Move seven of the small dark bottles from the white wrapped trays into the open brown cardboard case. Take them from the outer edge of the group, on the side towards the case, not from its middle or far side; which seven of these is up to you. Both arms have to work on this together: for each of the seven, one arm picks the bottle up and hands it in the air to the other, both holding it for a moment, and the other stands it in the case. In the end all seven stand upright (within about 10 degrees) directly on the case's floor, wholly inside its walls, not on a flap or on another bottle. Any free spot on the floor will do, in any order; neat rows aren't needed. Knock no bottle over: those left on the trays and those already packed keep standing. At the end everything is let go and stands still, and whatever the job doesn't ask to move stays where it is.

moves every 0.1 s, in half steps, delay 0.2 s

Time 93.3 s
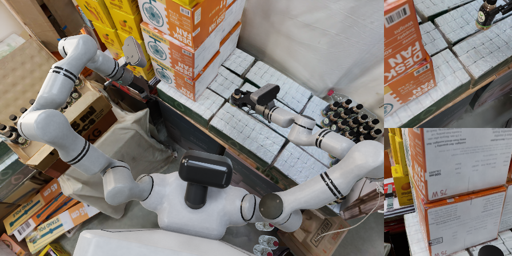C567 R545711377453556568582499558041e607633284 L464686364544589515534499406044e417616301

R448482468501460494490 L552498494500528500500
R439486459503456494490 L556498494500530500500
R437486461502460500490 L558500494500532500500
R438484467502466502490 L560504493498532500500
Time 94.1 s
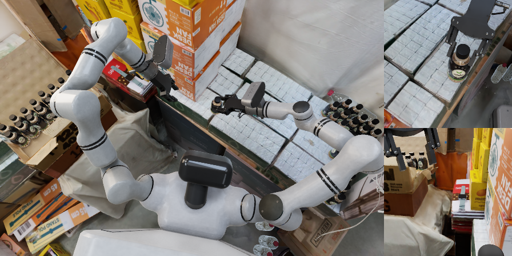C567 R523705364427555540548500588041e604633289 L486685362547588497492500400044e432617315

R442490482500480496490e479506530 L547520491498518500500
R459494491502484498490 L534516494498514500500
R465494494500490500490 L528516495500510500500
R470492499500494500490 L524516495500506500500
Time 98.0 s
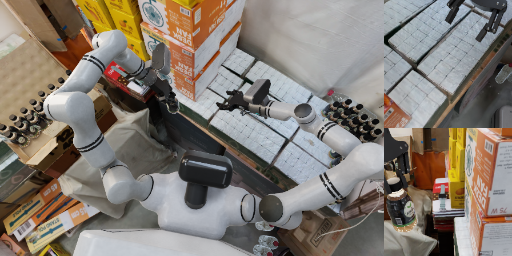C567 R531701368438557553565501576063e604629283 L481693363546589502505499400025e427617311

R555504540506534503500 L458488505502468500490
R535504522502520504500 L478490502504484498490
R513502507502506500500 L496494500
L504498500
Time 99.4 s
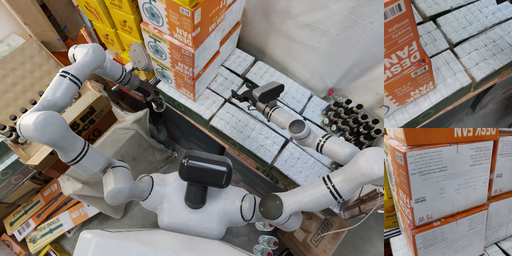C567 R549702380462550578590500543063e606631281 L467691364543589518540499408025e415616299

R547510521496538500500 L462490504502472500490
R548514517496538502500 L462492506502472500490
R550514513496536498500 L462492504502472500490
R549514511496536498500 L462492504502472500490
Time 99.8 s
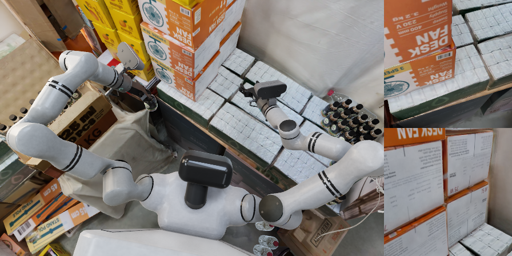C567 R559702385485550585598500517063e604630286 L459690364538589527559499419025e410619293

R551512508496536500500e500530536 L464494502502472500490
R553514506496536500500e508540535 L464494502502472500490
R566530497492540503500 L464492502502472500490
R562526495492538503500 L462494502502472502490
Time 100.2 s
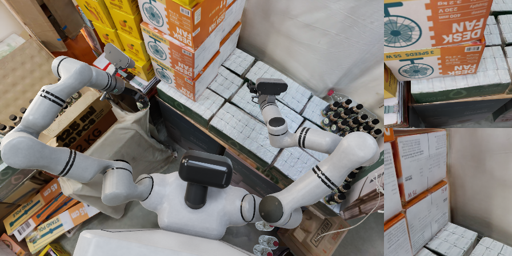C567 R568703387504551586600499495063e601632292 L452689365532589534574499433025e404622290

R558520494496536500500e496534533 L462494502500472502490
R559520489496536500500e500544534 L462494502500472500490
R564532479494538503500 L462494504502472500490
R564528477494538503500 L460496502500470500490
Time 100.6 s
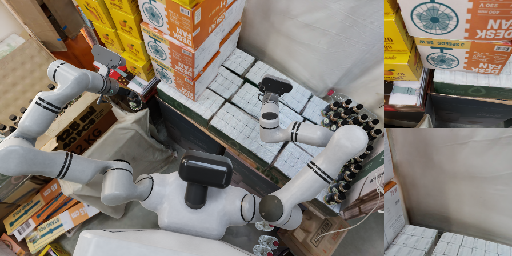C567 R581706387527554580594500467063e599637299 L444688365523589540587500451025e400626288

R558526475496536500500 L460496502500470502490
R555522474498538500500e493536527 L460496502500472502490
R551524470498536500500e495542527 L460496502500472502490
R553528466498538500500 L458496505500470500490
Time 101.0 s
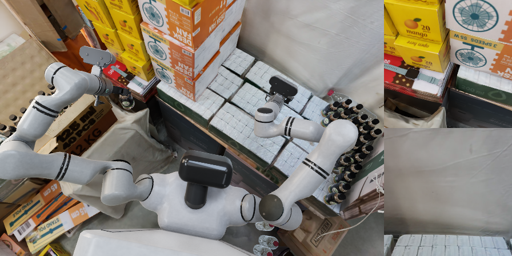C567 R597712382550556566580501439063e597643305 L436687366512589545597500474025e398628287

R551526466498538500500 L458496505500470500490
R549522466498536500500 L456496503500470502490
R546520463498536500500 L456496503500470502490
R546520461498538500500 L454496505500470502490
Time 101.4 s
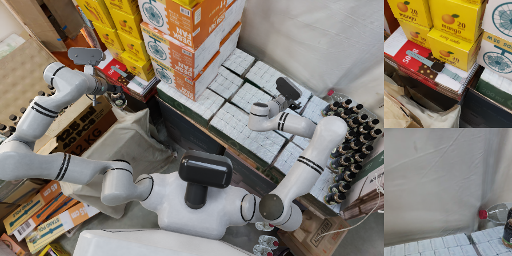C567 R608716375566557550560501420063e595650309 L427686367503589546600499496025e398628287

R544522461498538500500e494538515 L454496505500470502490
R542522461500538500500e496540515 L454496505500470502490
R541524457498538500500 L454498505500470502490
R540520457498536500500 L452498505500468500490
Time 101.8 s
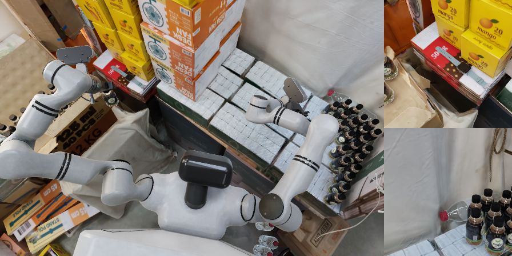C567 R617719368576557532539501408063e593654312 L420685368493588546599499515025e399627287

R540518457500536500500 L450498506498468500490
R539520455500538500500 L450498506498470502490
R537520456498538500500 L450498506498470502490
R535520456498538500500 L449498508500470502490
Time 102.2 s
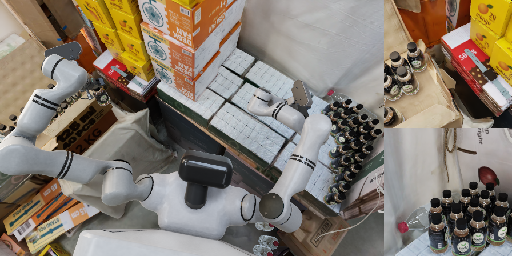C567 R626723360582557511513501401063e592659314 L411684369484588544593499537025e401625288

R535518456500536500500 L449498510500470502490
R532518458500532502500 L453498509498472502490
R519512472498522502500 L470500505498482502490
R514510478498518500500 L476500505500486500490
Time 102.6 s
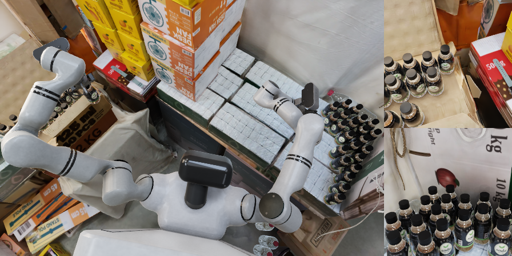C567 R634726351581557488485501401063e590664316 L400684371474588539582499557025e405622290

R514510478500518500500 L476500505500486500490
R514508480500516500500 L476500505500488500490
R510508485500512500500 L482500504500490500490
R507508491500508500500 L484500502500492500490
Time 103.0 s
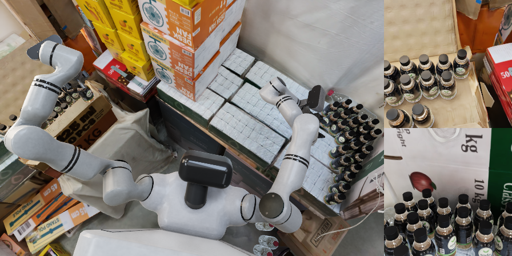C567 R639728344578557474468500405063e588667317 L394684372469588535574500567025e408619293

R507508491500508500500 L488500501498494500490
R507506491500508500500 L486500502498494502490
R507506491500508500500 L486502504500494502490
R507506491500510500500 L486502504500492500490
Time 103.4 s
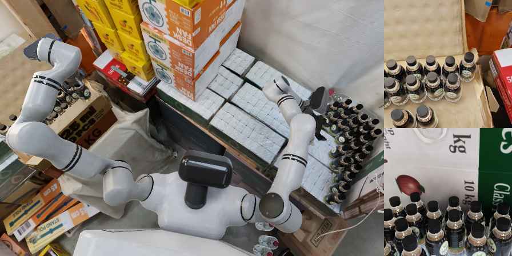C567 R641729342576557468461500408063e586669318 L392683373467589533571500571025e410619294

R504504496 L490500501
L496500500
hold
hold
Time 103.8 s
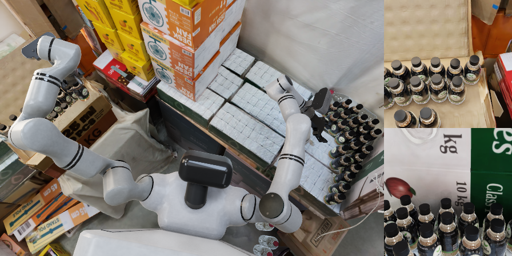C567 R642729340574557464456500410063e584671319 L390683373466588532568500573025e411618296

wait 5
R506506497500500500486 L483500506
R513510494500500500486 L467502512500498500490
R521516490500500500491 L451504515
R527518487 L444504520500494500490
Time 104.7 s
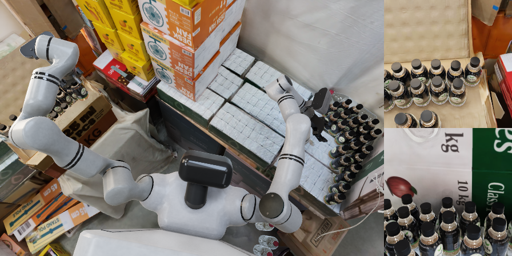C567 R642730340574557465457500410055e585671319 L387683374466588532568500573025e412618297

R530522485 L438514521500492500490
R534522484 L440524521
R534524484 L449542516498496498490
R534524482 L459556511500494498490
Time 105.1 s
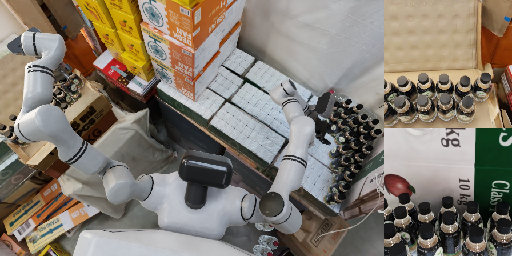C567 R648734338574557465457500410050e588673317 L376685379465588531566500575025e414619302

R532524482 L478566504500496496490
R534522482 L490568499
R534524484 L498570498498500496490
R534524482 L500570498
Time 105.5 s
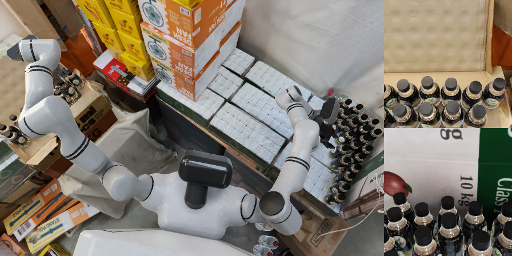C567 R654740335574557465457500410050e592675315 L369696381466589530564499576025e413621306

R532522482 L500570498500500496490
R528520485 L500562496
R521512490e513516489 L500542496
R513510492e511514491 L502534498
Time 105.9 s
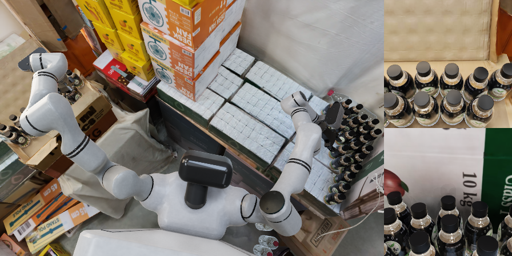C567 R660744332574557465457500410050e595678313 L369710381468590530565498576025e412623308

R511510489 L502532500500498498490
R511510491 L502532498
R509508495 L502526498
R506504497 L502518500
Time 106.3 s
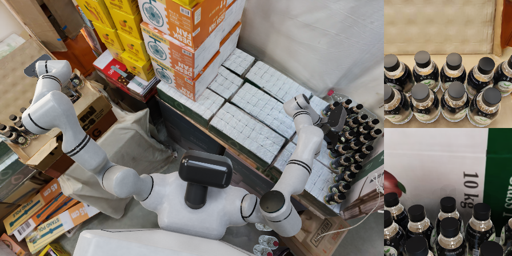C567 R663746331574557465457500410050e596680311 L369717381468590530564497577025e412624310

R506504495 L502514500
R506504495 L502516500500500498490
R508504495 L502516500
R508504497 L500516498
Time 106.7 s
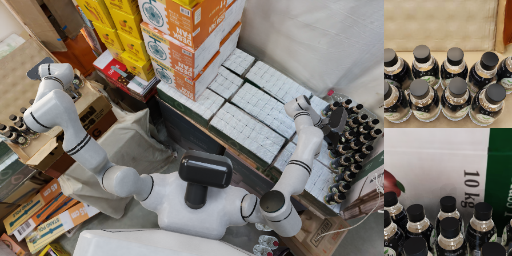C567 R664747330574557465457500410050e596681311 L369721381469590530564497577025e412625312

R508504495 L502512500
R504504496 L504508500
R502502498
hold
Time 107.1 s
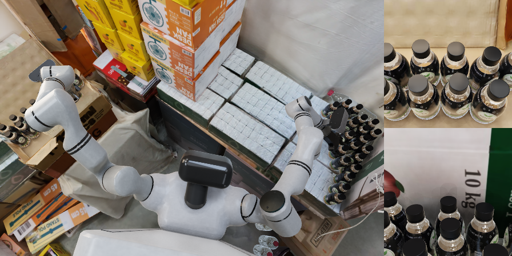C567 R666748330574557465457500410050e596682311 L369724381469590529564497577025e412626313

hold
R500498500500498500460 L500500500500500498521
R502498500500498500460 L500500500500500498521
R504500498500500500460 L500500498500500500517
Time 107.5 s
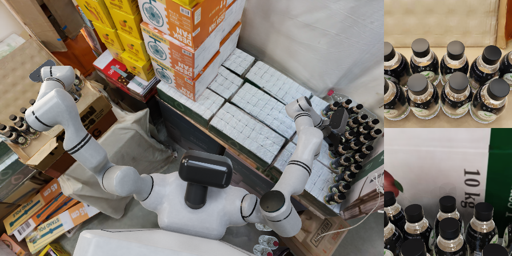C567 R666748330574557465457500410046e596682311 L369724381469591529564497577026e412626313

R502500496500502500460
R500500496500502500460
R500500498
hold
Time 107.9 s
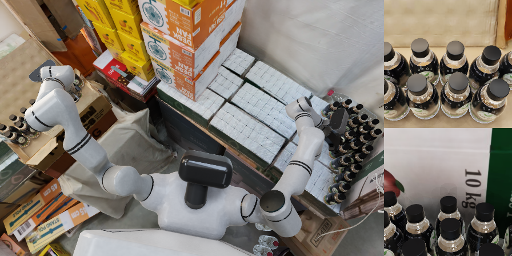C567 R666748330574557465457500410041e597682310 L369724381470591529564497577045e412626313

hold
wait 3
R491482505500498500490 L506482497
R479466512500496500490 L509464495500502500500
R472454523500488500490 L520448496502508500500
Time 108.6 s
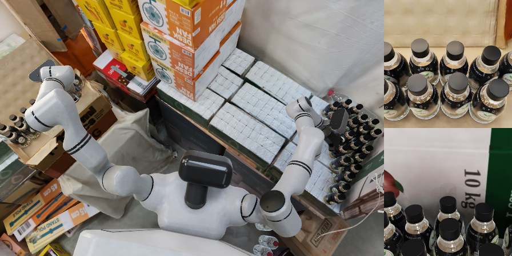C567 R665748330574557465457500410041e597681310 L369723381469591529564497577045e412626312

R467454530500484500490 L527442493500514500500
R464458534500478498490 L536446494500518500500
R458462539502474498490 L540454494502520500500
R457468543500470500490 L544460495502524500500
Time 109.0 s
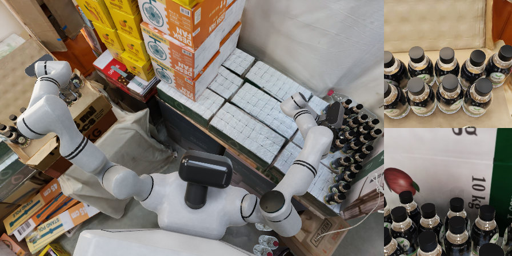C567 R658741335577558472467499406041e600674309 L374714379471591531569497572045e411622305

R459470545500468498490 L546462497502528500500
R457476545502466498490 L550468496502530500500
R455480547502464498490 L550474494502530500500
R457482547500464498490 L552478494500530500500
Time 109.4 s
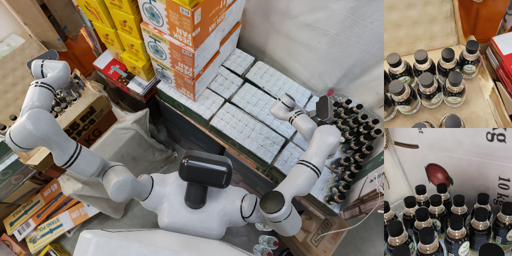C567 R648735344581558491489500401041e602669308 L383706377477590536581497558045e408621297

R455484549500462500490 L552480494500530500500
R455486549502462500490e513496489 L552482494502532500500
R455486549502462498490e511500489 L550484494502532500500
R455488543500462498490 L548486495502530500500
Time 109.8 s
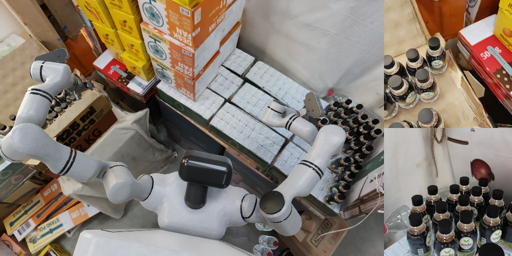C567 R639733353581558510513499401041e603665307 L392702376484590540591498541045e404623291

R451488544500462500490 L550488494500530500500
R451486544502462500490 L550488494500530500500
R449484544502462500490 L554488494502530498500
R448484542502462500490 L552488494502530498500
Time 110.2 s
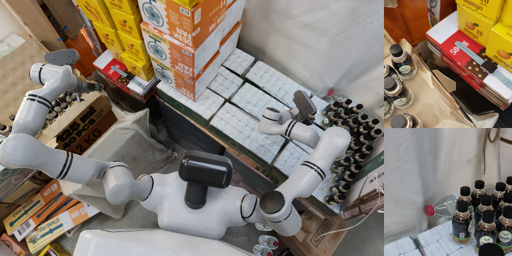C567 R627731364574558535543500410041e605664305 L403699375495590543599498516045e401625287

R448482540502462500490 L552488494500530500500
R446482536502462498490 L554488494500532500500
R445482534502464498490e516496482 L554490494500532500500
R443482533500464500490e518496480 L552490494500530498500
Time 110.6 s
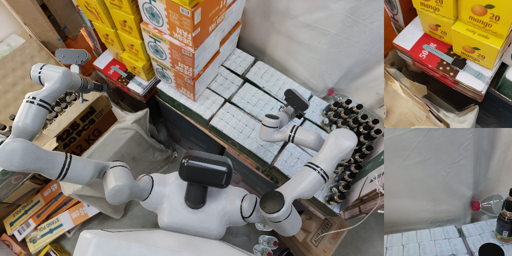C567 R616728373561558555567500426041e607660302 L414697374505590544600498493045e400626286

R443482531500464502490 L551488492500530500500
R443480529502464500490 L552488494502530500500
R441476529504464500490 L554488494502532500500
R438476525504466500490 L553490492500532498500
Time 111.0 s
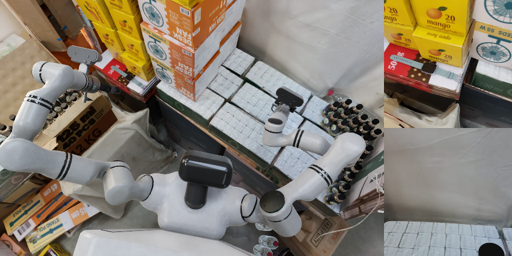C567 R603725380544558569585500447041e610658299 L424695372515590542596498471045e401625287

R440474521504466500490 L552488494500530500500
R438476517502464500490 L550490494500530500500
R439476515504464500490e515496472 L551490492500532500500
R437476509504464500490e517500472 L551490492500530500500
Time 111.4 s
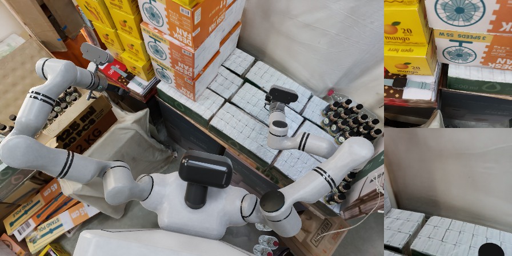C567 R591721384527557578595500468041e611655295 L433693371523589539588498452045e402624288

R436482503502464502490 L549490492500530500500
R435480497502464502490 L549490492500530498500
R437480495504464502490 L549492492498530500500
R436480489504462502490 L551492492498530500500
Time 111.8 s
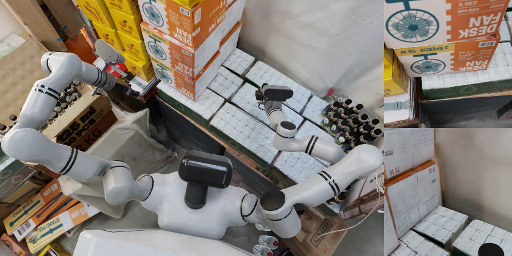C567 R575716386502555583600500498041e615653289 L445690370532589532572499430045e406621292

R438482485502462500490 L551492492500530500500
R442482482502464500490 L549494490500530500500
R439480481502464502490e500480482 L549494490498530500500
R437480477502462502490e494472487 L551494492498530500500
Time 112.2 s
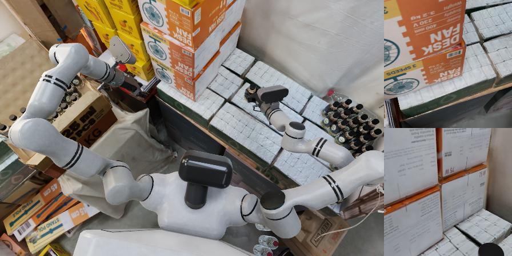C567 R561713384478554581596500526041e616649284 L455688368539589525554500416045e411619297

R439482475500464504490 L551494492500530500500
R438478471500464504490 L551496490500530500500
R436472471502464504490 L551496490498530498500
R432466471504462502490 L553498490498530498500
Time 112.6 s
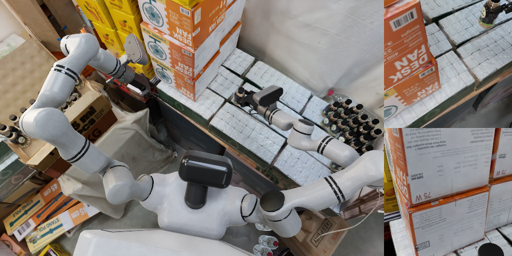C567 R550712379459554573587500549040e614643282 L465686367543589517536500407045e416617302

R428468468504460500490 L553500490498530500500
R435484461503458494490 L555502490498532500500
R441492462499462494490 L557504488498532500500
R437490463499464494490 L555506488498530500500
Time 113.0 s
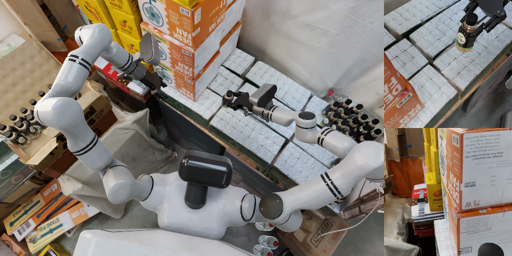C567 R536706371438553558569501572040e607633284 L477685365546588506512500401045e424617310

R436488465500464496490 L557508488500530500500
R434488467498466496490 L557512488500528500500
R436490469498470496490 L555514488498526500500
R437490473500472498490 L549518488498522500500
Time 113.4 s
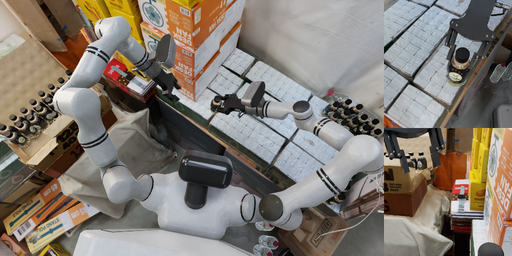C567 R523704364427556540548500587040e604633289 L488685363547588496490501401045e432619317

R444490482498478498490 L543520487498516500500
R454492487498484500490 L533516490498512500500
R463494492500488500490e490508519 L528516495500510498500
R471496495500494500490 L521518494500506500500
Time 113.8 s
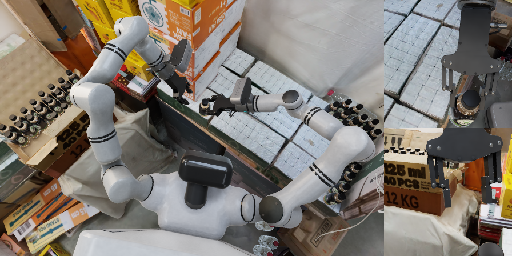C567 R513702360423557528534500594040e599633295 L497688361545588489477500403045e438621322

R478496498500496500490 L518516496500504500500
R482498498 L518510496
R484498498500496500490 L514508496
R488498499 L511508495498504500500
